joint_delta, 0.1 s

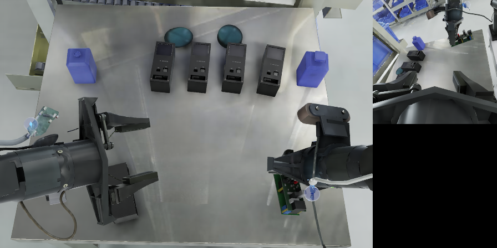R joints 23 65 -35 17 45 12, 200 -165 76, 26 32 -91, -3 95 32, 34. L joints -27 53 -38 -54 40 -83, 184 73 201, 38 -77 -51, -89 -16 -42, 59. Camera -4 20 712, 41 -1 -91, 1 -100 2

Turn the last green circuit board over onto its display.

R503569474747543528466 L500500500500500500501
